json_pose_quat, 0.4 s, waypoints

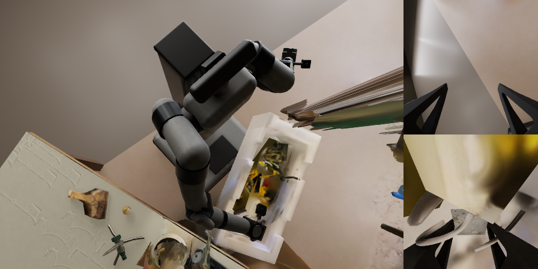R 461 -176 -229, -15 -11 -98, 91 37 -18, 57. L 34 585 -290, -8 63 -77, 61 -58 -54, 89. Base. Camera 197 -209 1134, -13 12 -98, 68 73 0
{"right": {"position": [0.461, -0.176, -0.229], "rotation": [0.033, -0.554, -0.827, 0.088], "gripper": 0.057}, "left": {"position": [0.034, 0.585, -0.290], "rotation": [0.329, -0.887, -0.316, -0.073], "gripper": 0.089}, "base": [0.000, 0.000, 0.000]}

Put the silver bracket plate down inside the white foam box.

{"right": {"position": [0.460, -0.175, -0.233], "rotation": [0.036, -0.553, -0.828, 0.087], "gripper": 0.016}, "left": {"position": [0.034, 0.585, -0.291]}}
